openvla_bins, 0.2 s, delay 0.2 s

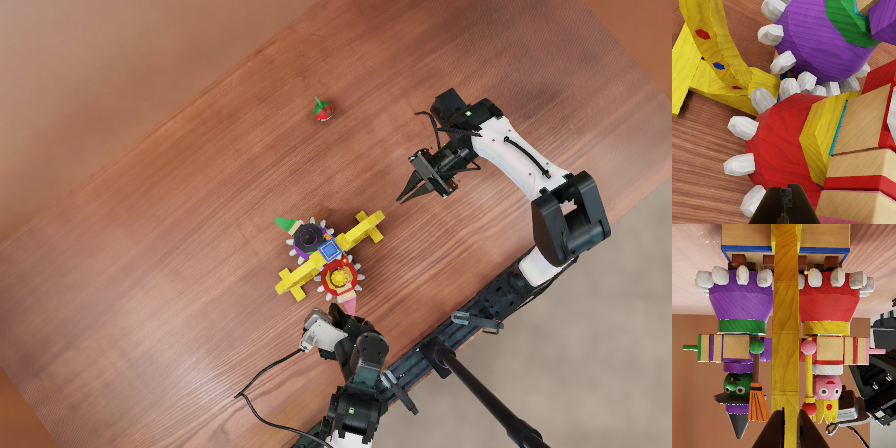R 136 -52 1121, -69 60 42, 62 78 -9, 5. L -1 170 1137, -27 -65 71, 59 -70 -41, 0. Camera 1273, 0 -9 -100

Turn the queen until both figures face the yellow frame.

128 128 128 128 128 128 16 141 124 129 106 99 156 0
